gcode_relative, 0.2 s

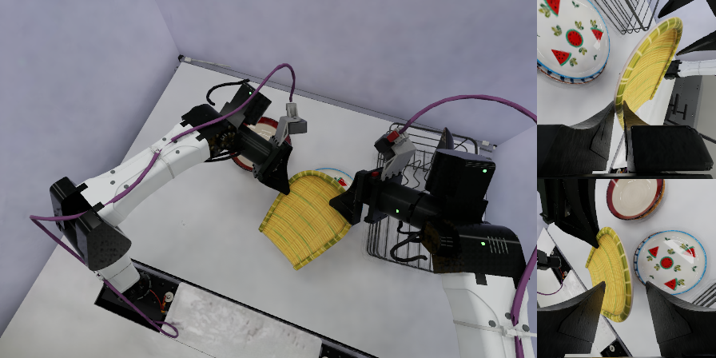R 345 -117 249, 33 73 -60, 64 -64 -42, 58. L 341 6 199, -6 -86 -51, -58 -39 72, 11. Camera 159 -21 748, 32 12 -94, 33 -94 -1

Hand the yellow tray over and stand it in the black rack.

T1 G91 G1 X-0.4 Y0.2 Z0.0 A0.0 B0.0 C0.0 S57.9
T2 G91 G1 X0.0 Y0.0 Z0.0 A0.0 B0.0 C0.0 S0.0
